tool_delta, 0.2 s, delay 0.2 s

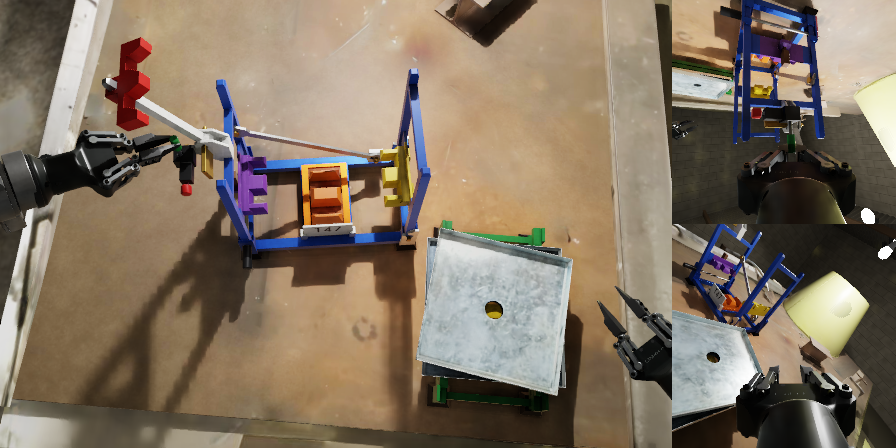R 406 927 199, -42 30 86, 57 -65 51, 31. L -230 807 394, 85 30 44, -45 -4 89, 11. Camera 1149, 0 95 32, 100 0 0

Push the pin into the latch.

R500500500500500500499 L511500503500500500489
